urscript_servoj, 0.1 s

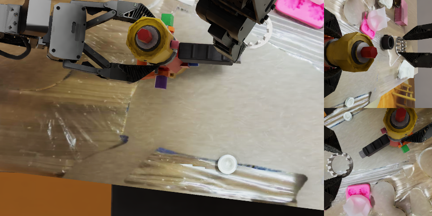R joints -106 -33 127 -112 -123 53 -29, 313 -145 183, -2 -2 -100, 84 -54 0, 45. L joints -64 46 -119 -88 43 -21 -22, 306 2 108, -7 -86 -51, -100 8 -1, 57. Camera 146 -210 901, 8 25 -96, 2 -97 -25
servoj([-1.8417, -0.5695, 2.2102, -1.9605, -2.1403, 0.9281, -0.5137]) # right
rq_move(135) # right
servoj([-1.1169, 0.7977, -2.0702, -1.5368, 0.7421, -0.3586, -0.3849]) # left
rq_move(102) # left

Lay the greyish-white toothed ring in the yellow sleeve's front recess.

servoj([-1.8668, -0.4930, 2.1842, -1.9339, -2.3046, 0.8990, -0.6087]) # right
rq_move(255) # right
servoj([-1.1182, 0.7980, -2.0711, -1.5343, 0.7407, -0.3551, -0.3844]) # left
rq_move(212) # left
